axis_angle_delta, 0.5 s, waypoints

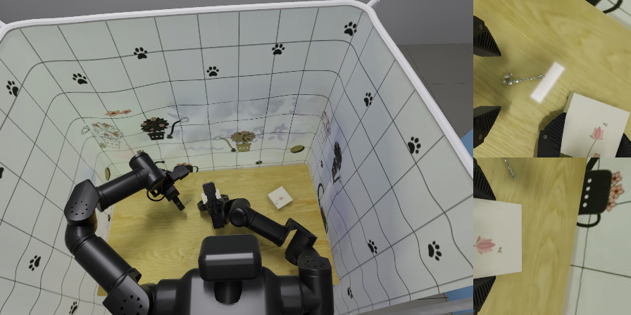R 479 76 31, 61 18 -77, 27 -96 0, 89. L 455 232 72, 6 -8 -99, -82 -58 0, 64. Camera -106 -13 1285, 55 -3 -84, -4 -100 0

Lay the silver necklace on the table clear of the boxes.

right position: 0.0 0.1 -1.4; rotation: -0.43 -0.85 0.32 0.1; gripper: 7.9
left position: 0.0 0.0 0.0; rotation: -0.81 0.11 0.58 0.1; gripper: 6.5
